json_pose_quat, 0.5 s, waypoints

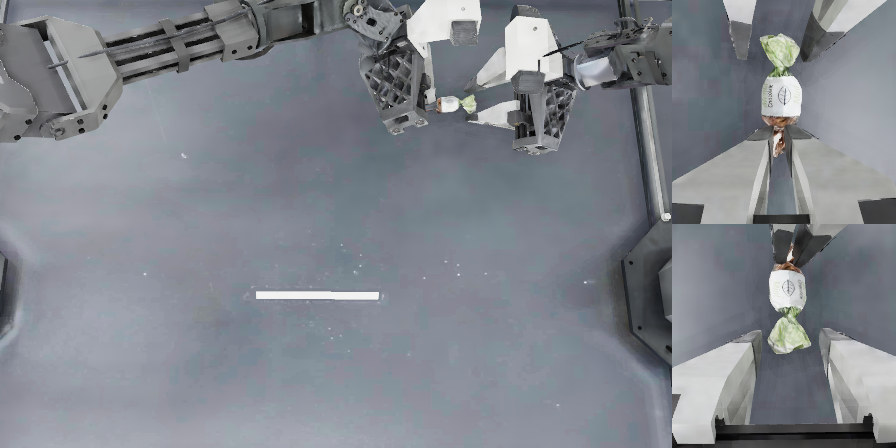R 237 -193 49, 10 67 -73, 99 0 14, 32. L 238 -133 51, -14 -56 -82, -99 0 16, 6. Camera -141 -7 810, 28 -2 -96, 0 -100 2
{"right": {"position": [0.237, -0.193, 0.049], "rotation": [0.208, -0.641, -0.676, -0.299], "gripper": 0.032}, "left": {"position": [0.238, -0.133, 0.051], "rotation": [0.259, 0.690, -0.659, 0.150], "gripper": 0.006}}

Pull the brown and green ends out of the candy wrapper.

{"right": {"position": [0.236, -0.191, 0.050], "rotation": [0.208, -0.638, -0.679, -0.299], "gripper": 0.027}, "left": {"rotation": [0.260, 0.689, -0.659, 0.151], "gripper": 0.002}}
